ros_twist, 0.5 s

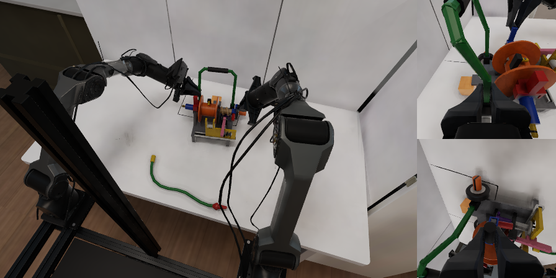R 447 -140 144, 25 47 -84, -93 -12 -35, 15. L 489 39 125, 12 -87 -47, -99 -13 -2, 10. Camera -159 -195 799, 55 16 -82, 29 -96 0

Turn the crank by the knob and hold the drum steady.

right_twist: {linear: {x: 0.026, y: 0.007, z: -0.004}, angular: {x: -0.02, y: 0.01, z: 0.00}}
right_gripper: {position: 0.000}
left_twist: {linear: {x: 0.000, y: 0.000, z: 0.000}, angular: {x: 0.00, y: 0.00, z: 0.00}}
left_gripper: {position: 0.000}
